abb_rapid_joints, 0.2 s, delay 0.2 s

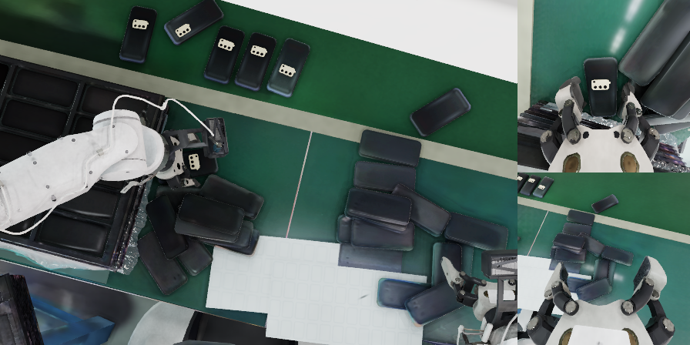R joints -121 -61 122 -133 -45 -16 49, 354 -349 163, 78 22 -58, 27 -96 0, 120. L joints 29 -41 -9 -91 34 -21 -46, 413 182 12, 14 -33 -93, -92 -40 0, 69. Camera 237 2 1148, 17 4 -99, 24 -97 0
T_ROB_R: MoveAbsJ [-120.6,-60.6,122.4,-132.9,-45.1,-15.6,49.1], vmax, fine, tool0;
T_ROB_R: g_MoveTo 120.2;
T_ROB_L: MoveAbsJ [29.3,-41.5,-8.5,-90.7,33.6,-21.4,-46.2], vmax, fine, tool0;
T_ROB_L: g_MoveTo 68.8;

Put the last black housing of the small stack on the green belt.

T_ROB_L: MoveAbsJ [30.0,-41.2,-8.5,-91.1,33.5,-19.2,-45.4], vmax, fine, tool0;
T_ROB_L: g_MoveTo 65.1;
